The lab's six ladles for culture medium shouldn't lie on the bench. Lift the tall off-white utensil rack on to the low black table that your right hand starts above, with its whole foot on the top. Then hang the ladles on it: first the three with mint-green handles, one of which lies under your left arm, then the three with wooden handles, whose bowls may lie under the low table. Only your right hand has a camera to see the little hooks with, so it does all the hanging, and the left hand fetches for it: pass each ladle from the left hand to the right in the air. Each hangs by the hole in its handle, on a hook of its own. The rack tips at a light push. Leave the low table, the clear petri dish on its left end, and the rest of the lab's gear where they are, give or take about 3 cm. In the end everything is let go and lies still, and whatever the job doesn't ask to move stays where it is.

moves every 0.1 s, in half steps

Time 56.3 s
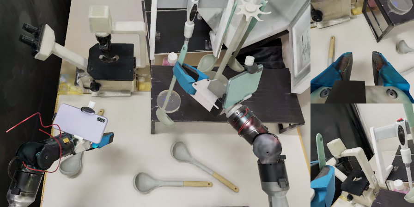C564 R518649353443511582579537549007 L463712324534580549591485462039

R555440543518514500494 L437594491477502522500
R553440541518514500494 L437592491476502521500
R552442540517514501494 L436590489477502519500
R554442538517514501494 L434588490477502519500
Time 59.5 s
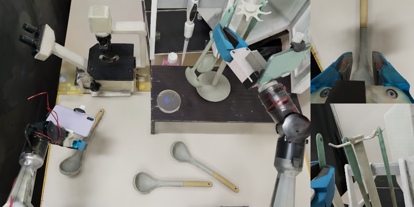C564 R544630372459492591587527542007 L431749325508597524594500465039

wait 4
R504504502496498511494 L502518506
R505504503494498518494 L503534510
R507508505493498522494 L506542516
R504512505491498518494 L504528520
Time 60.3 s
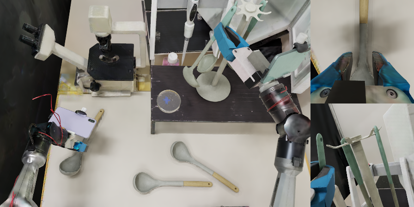C564 R545629372459490591584533542007 L430754324508597521594500466039

R505514506493498511494 L505522522
R504514505495500507494 L505518522506500498500
R503514503495500504494 L508520522
R503514503 L508518519
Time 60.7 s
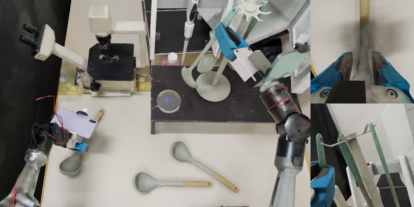C564 R546630372459490591583536541007 L430758325508597522594500466039

R504510502 L507514520
R505512503 L507514520
R507514505 L508514519
R504514505 L507512518
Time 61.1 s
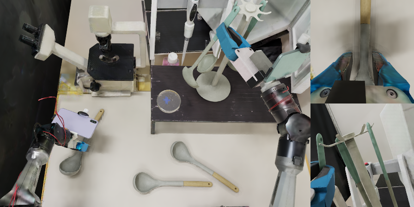C564 R547630373460490591583537541007 L430760326508597522594500466039

R501512504 L507506515
R500512503 L507500515
R498512501 L507498515504500499461
R498510501 L506498513504500499461
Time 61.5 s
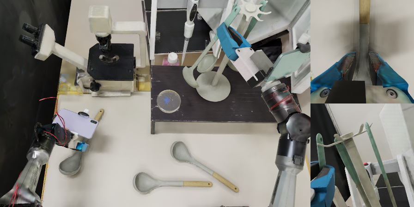C564 R547630373460491591583537541007 L431761326508597522594500466021

R498510501 L506498513504500499477
R498510501 L503498513504500499483
R498508501 L505498512504500499483
L503498510504500499483
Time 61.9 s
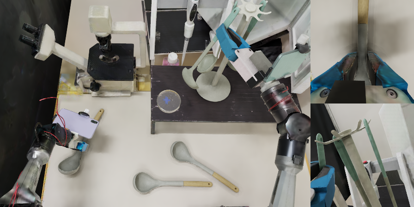C564 R547631373459491591583538541007 L431761326508597522594500466018

L502498512
L503498510
L503498510
L502498509
L502498509
L502498509
L502498509
L502498509
L502498509
R500502500 L503488510
R501506502500498500494 L502480512
R505510503 L503456510
R508512504 L502432509
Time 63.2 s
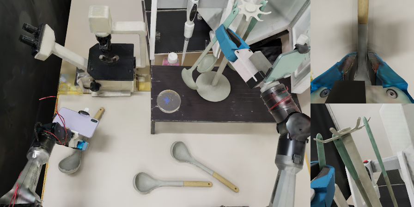C564 R547632373458491591583538542007 L431760328508597523594500465018

R512512505 L517420499503500497490
R512512505 L530422483502502496490
R508508504 L545432475501502492490
R504504502 L553436476502502490490
